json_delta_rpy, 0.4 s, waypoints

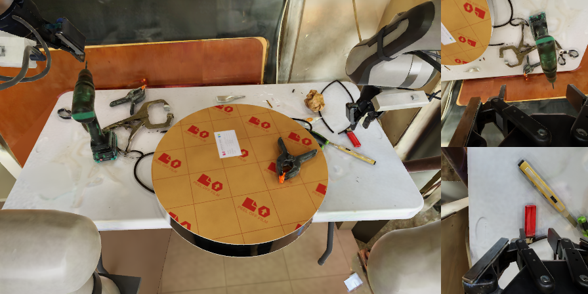R 568 -373 68, 0 0 -100, -25 97 0, 40. L 354 361 396, 50 0 -87, -2 100 -1, 88. Camera -116 -4 694, 66 7 -75, 10 -100 -1

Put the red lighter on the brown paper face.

{"right": {"position": {"x": 3.1, "y": -2.2, "z": -18.8}, "rotation": {"roll": -0.1, "pitch": 0.1, "yaw": 0.1}}}
